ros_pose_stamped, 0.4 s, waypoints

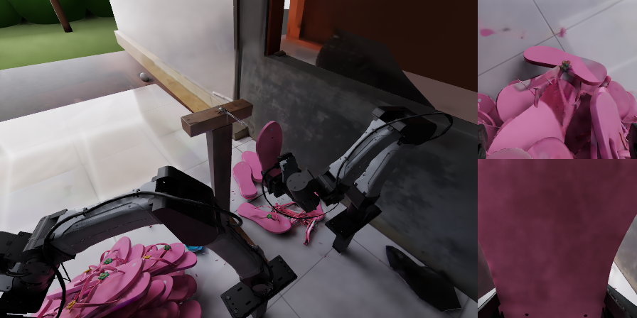R 230 -7 361, 99 -8 -11, -7 -99 13, 69. L 218 692 345, 24 55 -80, 91 -41 0, 98. Camera -203 414 906, 64 -42 -64, -55 -83 0
right_pose: {position: {x: 0.2298, y: -0.0072, z: 0.3607}, orientation: {x: 0.744, y: 0.019, z: 0.665, w: 0.070}}
right_gripper: {position: 0.0690}
left_pose: {position: {x: 0.2181, y: 0.6917, z: 0.3449}, orientation: {x: -0.798, y: -0.514, z: -0.264, w: 0.172}}
left_gripper: {position: 0.0982}

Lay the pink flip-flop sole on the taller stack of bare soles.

right_pose: {position: {x: 0.3384, y: -0.0591, z: 0.2480}, orientation: {x: 0.878, y: -0.045, z: 0.464, w: 0.107}}
right_gripper: {position: 0.0497}
left_pose: {position: {x: 0.2183, y: 0.6917, z: 0.3452}, orientation: {x: -0.798, y: -0.514, z: -0.264, w: 0.172}}
